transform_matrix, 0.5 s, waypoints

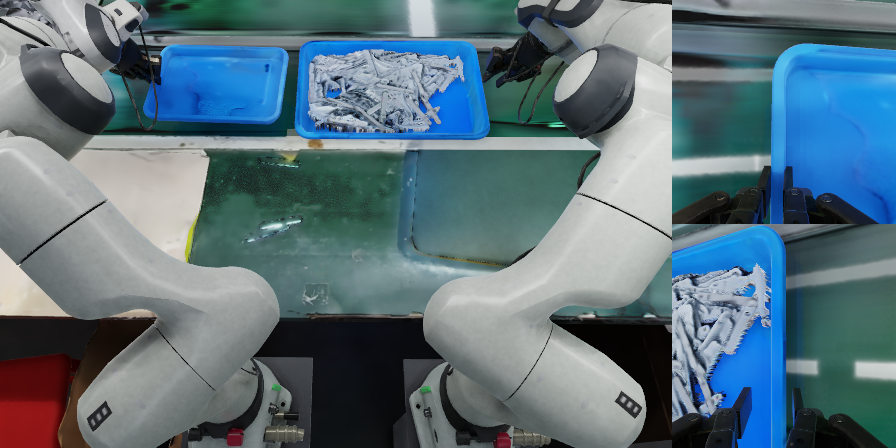R 751 -356 56, 21 38 -90, 0 -92 -39, 38. L 732 483 71, 31 -18 -93, -4 -98 17, 13. Camera -119 16 923, 47 1 -88, 1 -100 -1
right matrix: 0.978 0.000 0.206 0.751 -0.080 -0.922 0.380 -0.356 0.190 -0.388 -0.902 0.056; gripper: 0.038
left matrix: 0.950 -0.044 0.311 0.732 0.012 -0.984 -0.177 0.483 0.314 0.172 -0.934 0.071; gripper: 0.013

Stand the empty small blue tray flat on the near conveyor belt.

right matrix: 0.980 0.005 0.200 0.751 -0.072 -0.923 0.377 -0.356 0.186 -0.384 -0.904 0.056
left matrix: 0.949 -0.013 0.315 0.771 0.044 -0.984 -0.171 0.512 0.313 0.176 -0.934 0.019; gripper: 0.000
